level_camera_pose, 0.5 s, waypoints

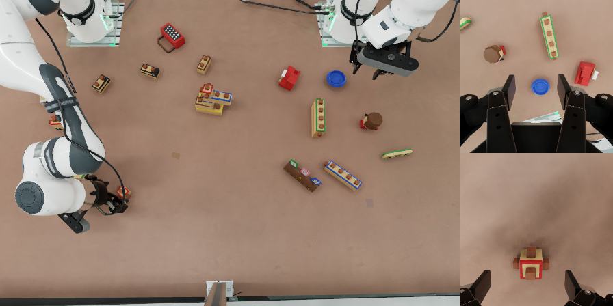R -351 991 192, 17 96 20, -76 0 65, 88. L 383 718 477, 0 100 0, -94 1 34, 52. Camera 1050, 1 95 32, 100 -2 0
R412748298517596520424500565088 L596680369500600500406501534052

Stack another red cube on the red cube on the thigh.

R414758301517597519424500565088
